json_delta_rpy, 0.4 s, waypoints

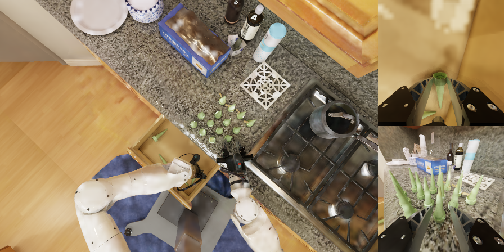R 547 128 42, 75 53 -40, 59 -81 3, 39. L 360 174 -175, 12 -29 -95, 6 -95 30, 29. Camera 397 250 952, 13 7 -99, 51 -86 0

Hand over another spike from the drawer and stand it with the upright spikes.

{"right": {"position": {"x": -49.2, "y": -20.1, "z": 15.0}, "rotation": {"roll": -15.2, "pitch": -18.9, "yaw": 17.7}}, "left": {"position": {"x": 0.5, "y": 8.2, "z": 46.1}, "rotation": {"roll": -2.3, "pitch": 0.4, "yaw": 1.0}, "grip": 0.00}}
